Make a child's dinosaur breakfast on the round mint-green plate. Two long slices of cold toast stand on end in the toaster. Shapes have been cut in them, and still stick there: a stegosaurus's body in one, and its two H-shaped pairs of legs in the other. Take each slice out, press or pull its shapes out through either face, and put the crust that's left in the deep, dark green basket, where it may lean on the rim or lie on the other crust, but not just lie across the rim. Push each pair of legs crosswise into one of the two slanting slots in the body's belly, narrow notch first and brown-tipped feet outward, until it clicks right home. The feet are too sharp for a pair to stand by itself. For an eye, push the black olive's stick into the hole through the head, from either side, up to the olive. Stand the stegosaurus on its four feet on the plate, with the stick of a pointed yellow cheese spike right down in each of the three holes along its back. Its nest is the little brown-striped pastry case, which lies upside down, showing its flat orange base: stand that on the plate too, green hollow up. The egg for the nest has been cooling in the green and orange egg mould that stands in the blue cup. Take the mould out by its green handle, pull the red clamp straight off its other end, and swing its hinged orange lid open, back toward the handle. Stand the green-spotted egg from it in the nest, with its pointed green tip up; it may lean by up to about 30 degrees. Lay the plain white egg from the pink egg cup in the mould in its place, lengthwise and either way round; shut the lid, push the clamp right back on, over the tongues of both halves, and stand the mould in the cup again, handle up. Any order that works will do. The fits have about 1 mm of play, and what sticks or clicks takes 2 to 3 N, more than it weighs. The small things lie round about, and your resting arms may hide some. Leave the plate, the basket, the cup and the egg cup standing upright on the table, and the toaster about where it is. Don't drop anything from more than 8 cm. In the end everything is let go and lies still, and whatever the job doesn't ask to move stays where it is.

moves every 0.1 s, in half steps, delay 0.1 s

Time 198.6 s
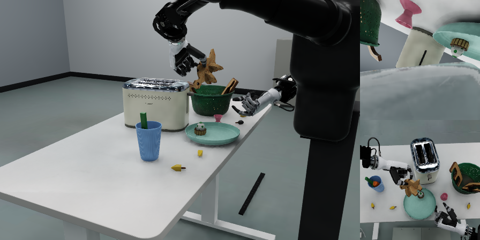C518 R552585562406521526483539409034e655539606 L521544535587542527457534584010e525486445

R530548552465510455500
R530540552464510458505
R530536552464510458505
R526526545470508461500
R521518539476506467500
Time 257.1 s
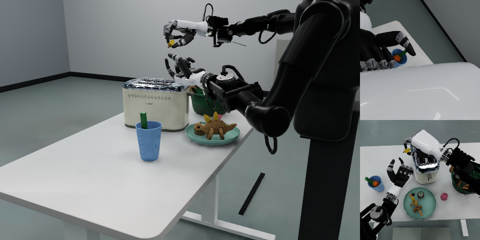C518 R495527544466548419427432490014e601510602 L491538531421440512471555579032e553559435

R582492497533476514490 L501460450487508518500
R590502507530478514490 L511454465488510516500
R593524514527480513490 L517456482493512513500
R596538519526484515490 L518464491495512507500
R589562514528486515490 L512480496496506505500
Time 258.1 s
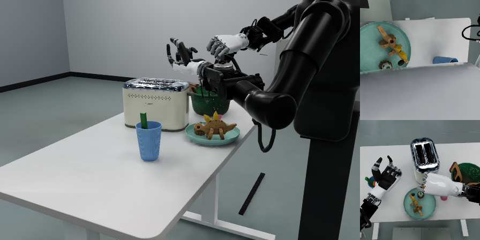C518 R535552543472584453457445428014e621505612 L493526521432431525471557577032e550549420

R529612460545490508490
R526610455545490508490
R521596462540492506490e355402405
R520592474543492504490e374440404
R518570479533492503490e425488436
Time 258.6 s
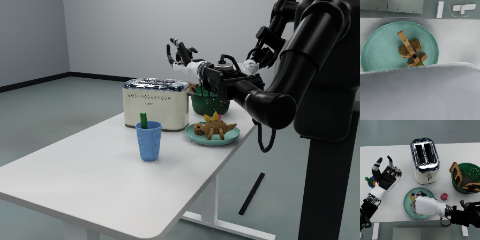C518 R540577536468593480462468413014e605499604 L493526521432431525471557577032e550549420

R514546479516496501490
R506522490506498499490
R503508494
hold
hold
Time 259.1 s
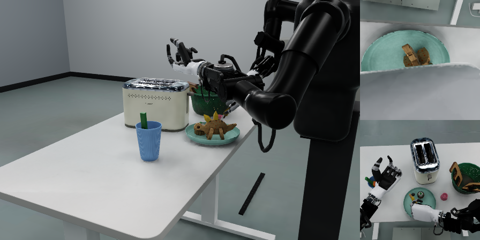C518 R543587533468595495465483408014e594499594 L493526521432431525471557577032e550549420

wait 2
R497504499501500502490
R496508500504500503490
R496508500
R497508499
R497508499
R497508499
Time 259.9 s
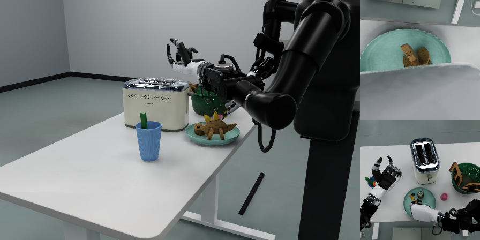C518 R542589533467594496465484408014e593500593 L493526521432431525471557577032e550549420

R497506499
R497506499
R497506499
R496506500
R497504499
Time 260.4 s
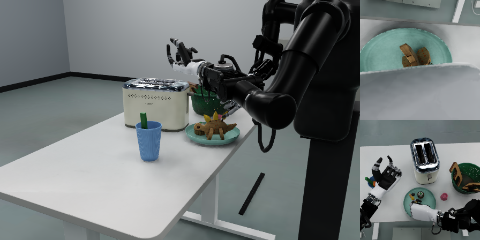C518 R541590533467594496465484408014e592501593 L493526521432431525471557577032e550549420

hold
hold
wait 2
R500504500
R498508501
R497508499
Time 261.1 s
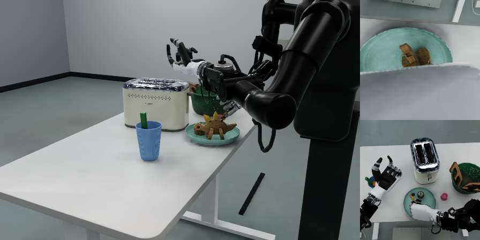C518 R540591533467594496465484408014e592502592 L493526521432431525471557577032e550549420

R497506499
R497506499
R497506499
R498506501
R500508500
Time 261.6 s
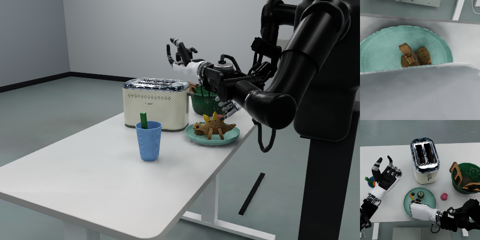C518 R539592533466594496465484408014e591503592 L493526521432431525471557577032e550549420

R501508502
R500500500500500500490
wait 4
R500500500500500500529
R500500500500500500529
R500500500500500500520
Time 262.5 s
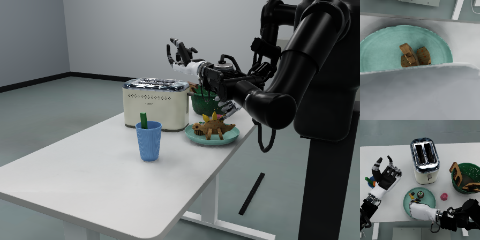C518 R539592533466594496466483408016e591503591 L493526521432431525471557577032e550549420

R499498498500500500505
hold
hold
hold
R514484497
R528466497
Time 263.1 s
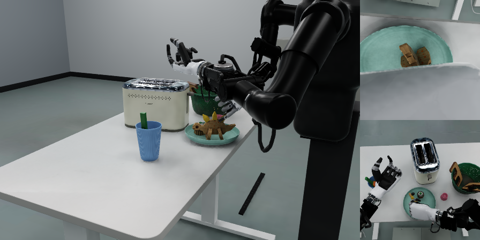C518 R539592533466594496466483408033e591502592 L493526521432431525471557577032e550549420

R524458503497506499500
R518460509496512497500
R502452517491524491500
R488444524486532487500e544478536
R473440535482532491500e553488544
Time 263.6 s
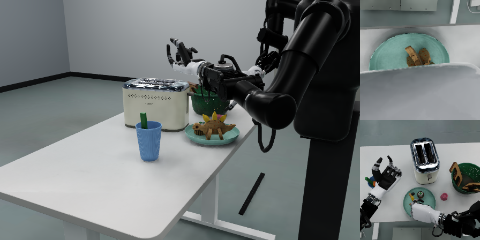C518 R544583533470595495456482412033e595495594 L493526521432431525471557577032e550549420

R465442541477532494500
R463452554470532498500
R459454563465530503500
R469470573469532501500e559524543
R480476574472534499500e559526539
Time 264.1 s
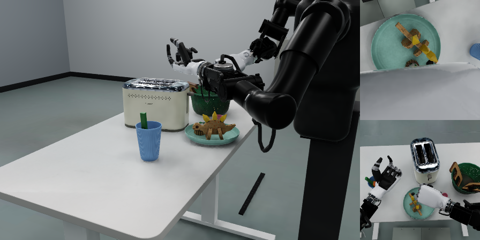C518 R536570544472594480434466433033e607493603 L493526521432431525471557577032e550549420

R492484561478528498500
R495486546486520499500
R499492523495510498500
R500496509
hold
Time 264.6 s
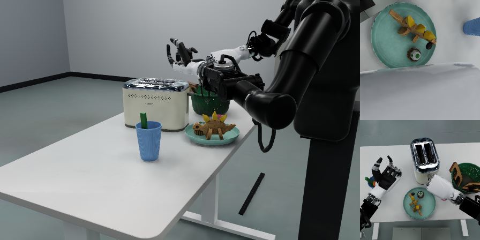C518 R533565556468590471422458454033e617496609 L493526521432431525471557577032e550549420

hold
hold
hold
hold
hold
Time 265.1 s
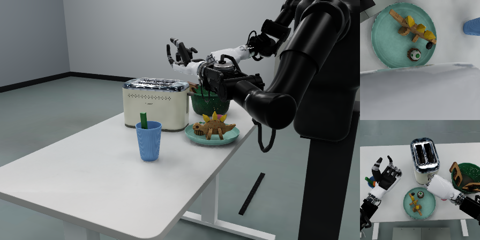C518 R533565556468590471422458454033e617496609 L493526521432431525471557577032e550549420

hold
hold
hold
hold
hold
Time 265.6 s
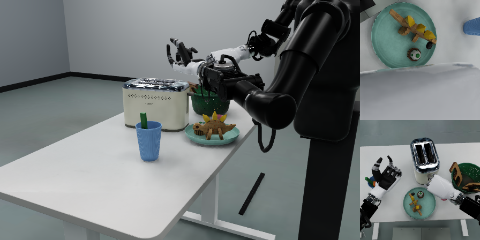C518 R533565556468590472422458454033e617496609 L493526521432431525471557577032e550549420

hold
hold
hold
hold
hold
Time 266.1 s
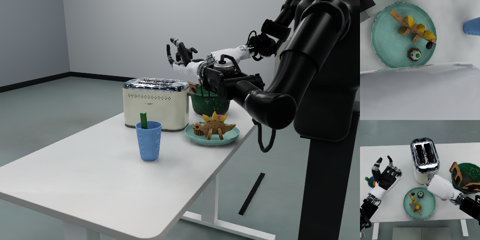C518 R533565556468590472422458454033e617496609 L493526521432431525471557577032e550549420

done
